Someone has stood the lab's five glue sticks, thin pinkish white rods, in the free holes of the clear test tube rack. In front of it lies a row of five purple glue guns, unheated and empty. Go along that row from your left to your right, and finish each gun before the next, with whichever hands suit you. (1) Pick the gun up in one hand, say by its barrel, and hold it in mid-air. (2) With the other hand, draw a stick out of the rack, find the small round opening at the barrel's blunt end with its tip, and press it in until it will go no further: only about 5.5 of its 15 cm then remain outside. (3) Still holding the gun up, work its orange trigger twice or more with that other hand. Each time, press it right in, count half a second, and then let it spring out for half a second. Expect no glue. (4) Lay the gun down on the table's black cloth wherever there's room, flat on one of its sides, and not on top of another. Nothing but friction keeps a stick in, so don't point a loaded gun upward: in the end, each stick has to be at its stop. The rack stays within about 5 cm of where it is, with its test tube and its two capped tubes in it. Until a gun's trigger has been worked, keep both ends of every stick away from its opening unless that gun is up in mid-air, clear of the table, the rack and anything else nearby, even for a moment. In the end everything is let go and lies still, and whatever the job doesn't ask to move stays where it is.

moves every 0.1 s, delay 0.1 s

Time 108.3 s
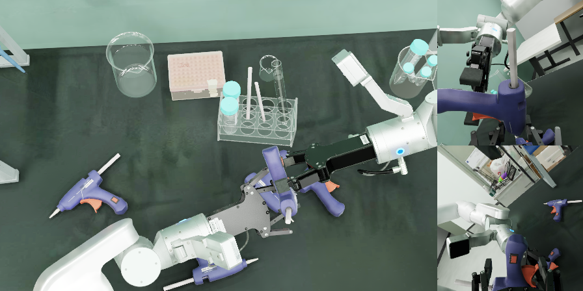C564 R523700336406528479503566575068e628673285 L532716336591500540535550421029e415699257

R500500500500500500460
R500499499500500500462
R500499499500500500481
R500500500500500500491
R500500500500500500491
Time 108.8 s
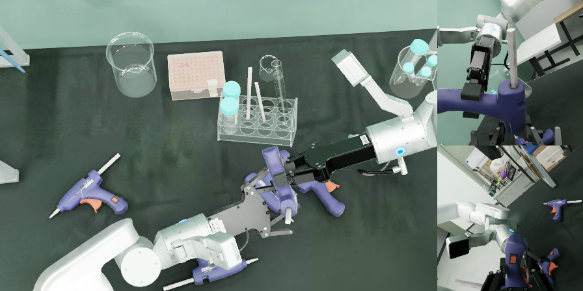C564 R523700336406528479504566575028e628673285 L532716336592500540535550421029e415699257

R500500500500500500491
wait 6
R500500500500500500540
R500500500500500500540
R500500500500500500534
R500500500500500500514
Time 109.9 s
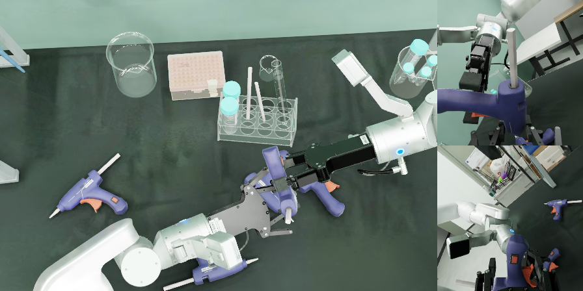C564 R523700336406528479503566575067e628673285 L532717336591500541535550421029e415699257

hold
hold
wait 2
R505499501
R510497502
R520496507501502499500
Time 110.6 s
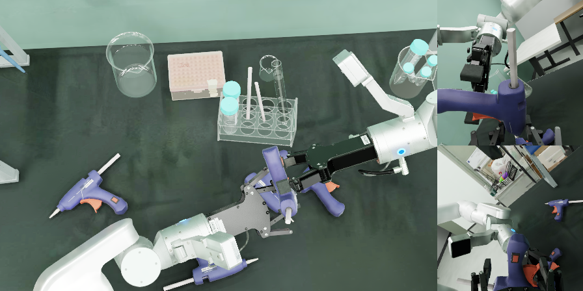C564 R524699336406528479503566575071e630672284 L532717336591500540535550421029e414699257

R526496509502503498500
R529498513505506495500 L498502500499500502490
R529500515508508493500 L495503500498499504490
R526501516510510492495 L490505501496498508490
R523503517511511491495 L487507502494498511490
